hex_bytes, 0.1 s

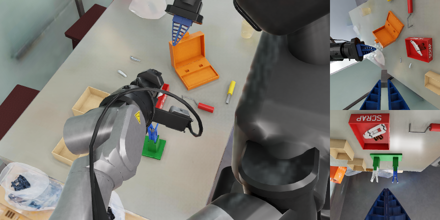R 32 720 763, -34 67 -66, 92 10 -37, 0. L -28 603 489, 27 56 78, -37 81 -45, 9. Camera 937, 0 82 57, 100 0 0

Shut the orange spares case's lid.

8A67DC7C87F78CC803FFF800800800800800800FFF
